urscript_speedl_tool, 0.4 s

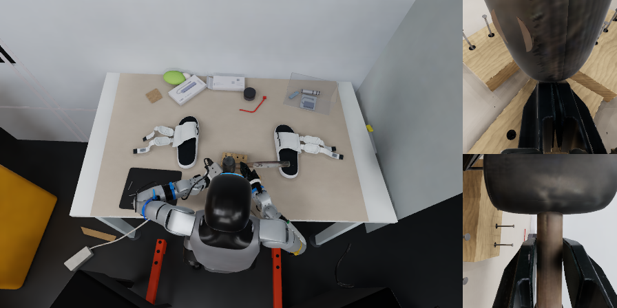R 60 939 460, -45 10 89, -4 -99 10, 20. L -4 997 445, 73 46 51, 58 -1 -82, 1. Camera 1037, 2 88 48, 100 -2 0

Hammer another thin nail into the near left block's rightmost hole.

speedl(in_tool([0.002, 0.005, -0.001, 0.00, -0.01, 0.02]), a=5) # right
rq_move(255) # right
speedl(in_tool([0.001, -0.001, 0.000, 0.00, 0.00, 0.00]), a=5) # left
rq_move(255) # left
